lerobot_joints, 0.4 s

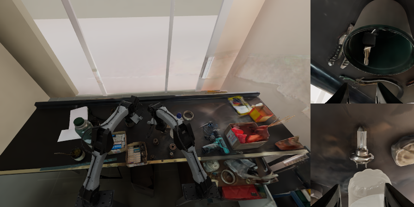R joints 29 138 125 -86 14 -35, 396 -136 80, -1 -30 -96, 91 -40 11, 44. L joints -25 140 131 -64 -24 103, 521 145 111, 43 25 -87, -78 59 -22, 29. Camera -91 -37 907, 67 -4 -74, -7 -100 0
{"right_j1.pos": 29.4, "right_j2.pos": 137.8, "right_j3.pos": 124.9, "right_j4.pos": -86.2, "right_j5.pos": 14.5, "right_j6.pos": -34.7, "right_grip.pos": 45, "left_j1.pos": -24.5, "left_j2.pos": 139.6, "left_j3.pos": 131.4, "left_j4.pos": -63.8, "left_j5.pos": -23.8, "left_j6.pos": 103.0, "left_grip.pos": 30}

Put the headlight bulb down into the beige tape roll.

{"right_j1.pos": 29.3, "right_j2.pos": 138.7, "right_j3.pos": 125.1, "right_j4.pos": -86.0, "right_j5.pos": 15.5, "right_j6.pos": -34.6, "right_grip.pos": 45, "left_j1.pos": -24.5, "left_j2.pos": 139.6, "left_j3.pos": 131.4, "left_j4.pos": -63.8, "left_j5.pos": -23.8, "left_j6.pos": 103.0, "left_grip.pos": 30}
